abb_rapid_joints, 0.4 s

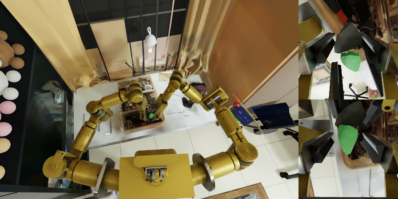R joints -11 85 44 -66 69 109 -23, 377 -24 196, -6 30 -95, 100 1 -5, 54. L joints -6 99 -17 -56 -91 99 -153, 382 19 180, -6 -16 -98, 94 -33 -1, 47. Camera -119 30 1322, 49 -3 -87, -6 -100 0
T_ROB_R: MoveAbsJ [-10.9,85.0,44.3,-66.5,69.1,109.3,-22.6], vmax, fine, tool0;
T_ROB_R: g_MoveTo 53.9;
T_ROB_L: MoveAbsJ [-6.2,99.3,-16.6,-56.3,-91.4,98.9,-153.2], vmax, fine, tool0;
T_ROB_L: g_MoveTo 47.4;

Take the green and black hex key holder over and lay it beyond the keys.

T_ROB_R: MoveAbsJ [-10.2,84.9,44.6,-66.2,69.4,109.9,-22.7], vmax, fine, tool0;
T_ROB_R: g_MoveTo 62.2;
T_ROB_L: g_MoveTo 2.1;
